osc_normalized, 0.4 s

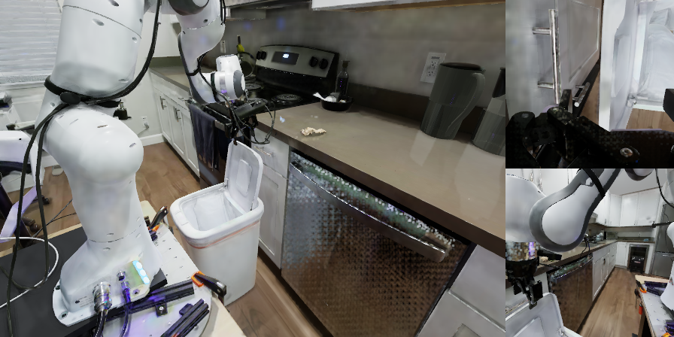R 566 294 -54, 21 -2 -98, -98 8 -21, 88. Camera -21 -498 360, 54 68 -49, 78 -63 0

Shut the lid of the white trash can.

[0.014, 0.010, -0.171, 0.000, 0.000, 0.000, -1.00]
